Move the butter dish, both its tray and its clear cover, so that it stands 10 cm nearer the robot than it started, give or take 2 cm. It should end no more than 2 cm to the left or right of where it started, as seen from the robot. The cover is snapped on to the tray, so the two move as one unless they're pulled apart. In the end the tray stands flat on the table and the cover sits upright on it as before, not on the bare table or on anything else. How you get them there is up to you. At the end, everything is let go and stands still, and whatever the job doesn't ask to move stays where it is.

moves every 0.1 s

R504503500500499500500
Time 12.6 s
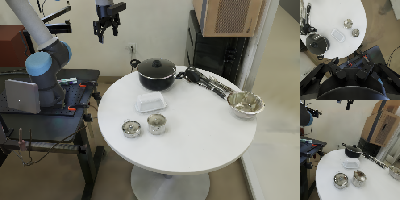C539 R456630515501600498444499417085

R516511499500495500500
R534524499500489500500
R554542500500483501500
R571562503500476501500
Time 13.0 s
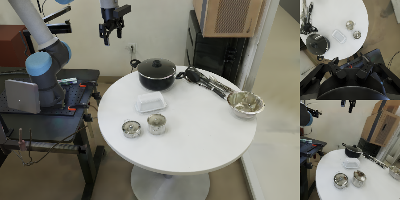C539 R463635514502600498451499413085

R584584507501470502500
R590604513501465502500
R569587512501472502500
R566600517501470502500
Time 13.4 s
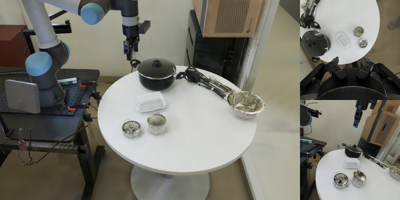C539 R483655516501600499474499403085

R560611523501468501500
R544591520500475501500
R541604524500472501500
R534611528500471502500
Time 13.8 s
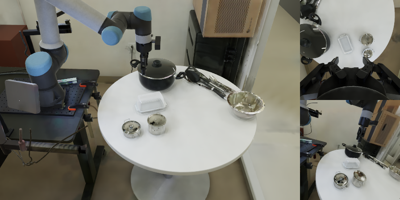C539 R495675520501600499494499400085

R528618530500470502500
R521616531501471502500
R512603528501474502500
R505580522501480501500
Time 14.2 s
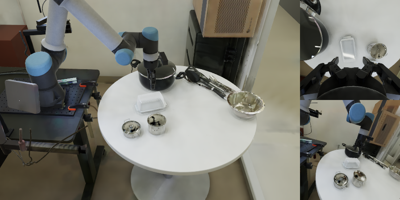C539 R503704527501600500520499402085

R500554516500487501500
R497533510500492501500
R496519506500496501500
R496511504
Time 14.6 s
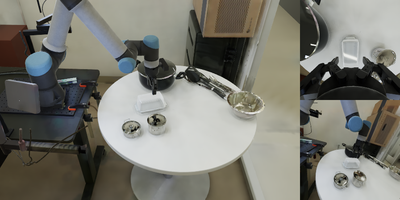C539 R504713530501600500528500404085

R496507502
R496505502
R496504501
R497502501
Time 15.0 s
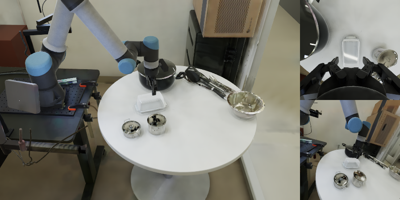C539 R504714530500600500529500404085

R498501500
hold
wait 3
R499503499
R498506497
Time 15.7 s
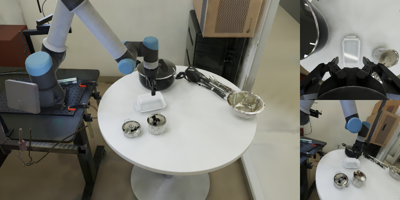C539 R503715530500600500529500404085

R497509496
R497512496
R497514496
R498515497
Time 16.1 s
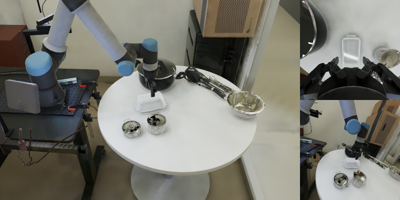C539 R502717530500600500529500404085

R498516497
R499516497
R499513497
R500513498
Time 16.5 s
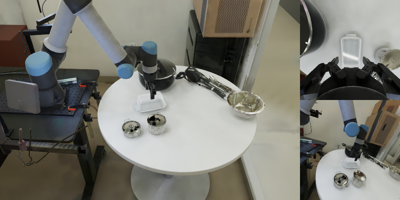C539 R502721530500600500529500404085

R500512498
R501512498
R501512498
R501512498
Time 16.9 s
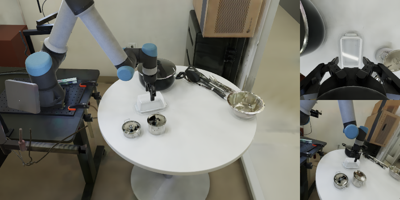C539 R501724529500600500529500404085

R501511498
R500509499
R500508499
R500508499
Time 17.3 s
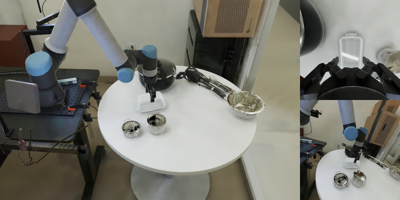C539 R501726529500600500529500404085

R501507499
R501507499
R501506499
R501506499
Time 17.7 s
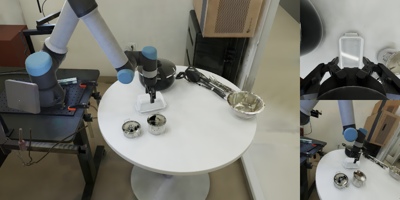C539 R501727529500600500529500404085

R501505499
R501505499
R501505499
R501504499
